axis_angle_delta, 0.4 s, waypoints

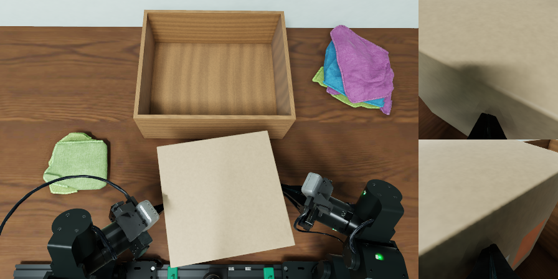R 188 -127 163, 51 82 -27, 85 -52 2, 0. L 143 127 163, 56 -70 -43, -78 -62 -1, 0. Camera 67 33 786, 35 -1 -94, 0 -100 1

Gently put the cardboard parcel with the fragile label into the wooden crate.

right position: -2.4 2.1 8.0; rotation: 0.70 -0.49 0.51 10.1
left position: -1.7 -2.2 9.0; rotation: -0.66 -0.49 -0.57 15.4; gripper: 0.0
